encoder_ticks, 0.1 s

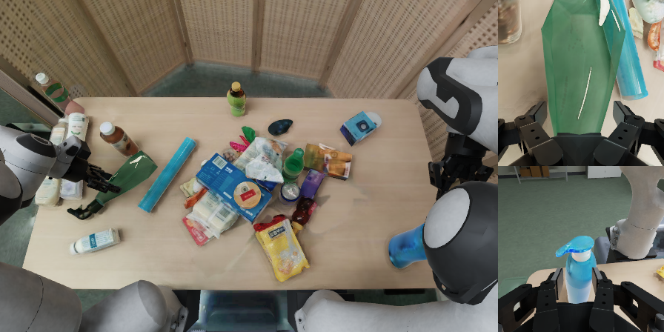R joints -18 12 -9 -112 -19 73 113, 293 -500 277, -82 4 -57, 5 100 0, 36. L joints 35 23 1 -129 -29 121 54, 378 434 44, -10 -58 -81, -62 -60 50, 79. Camera 125 -17 907, 36 1 -93, 2 -100 0
1840,2182,1946,768,1829,2877,3336,36,2450,2315,2062,578,1722,3429,2664,79

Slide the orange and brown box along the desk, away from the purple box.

1840,2182,1946,768,1829,2877,3336,36,2454,2298,2073,598,1737,3394,2656,79
